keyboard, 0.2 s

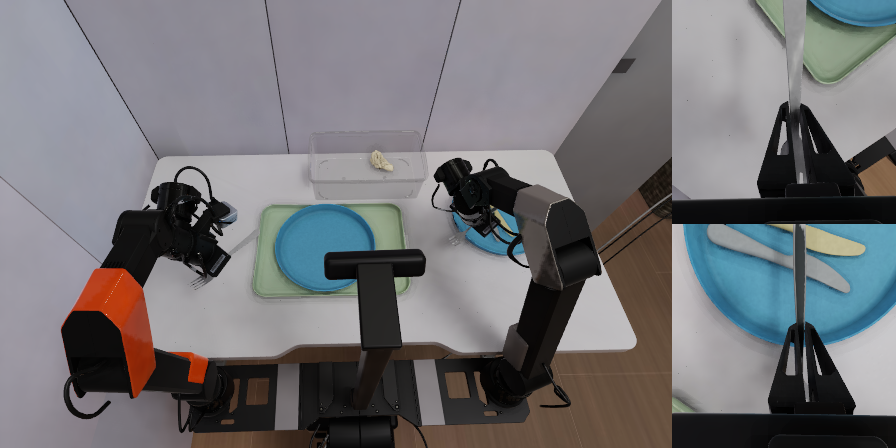R 342 766 509, 42 84 34, 61 2 -79, 6. L -243 705 375, 23 93 30, 78 1 -62, 8. Camera 843, -1 84 55, 100 1 0

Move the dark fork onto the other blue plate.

R> d54 f7 w7 e12 x6 L> x8
